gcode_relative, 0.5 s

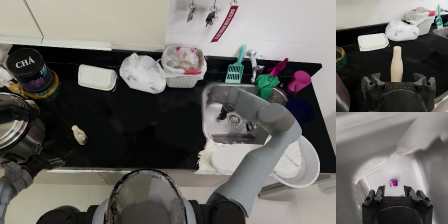R 560 -457 103, 18 -6 -98, 90 -40 19, 47. L 312 332 348, 74 -47 -49, -54 -84 -1, 86. Camera -7 3 1296, 44 -11 -89, -6 -99 10

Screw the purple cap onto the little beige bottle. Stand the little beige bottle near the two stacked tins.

T1 G91 G1 X0.0 Y-0.6 Z-14.3 A-2.1 B1.8 C1.8 S45.6
T2 G91 G1 X-2.4 Y-2.0 Z-13.6 A0.2 B0.6 C-1.4 S85.5
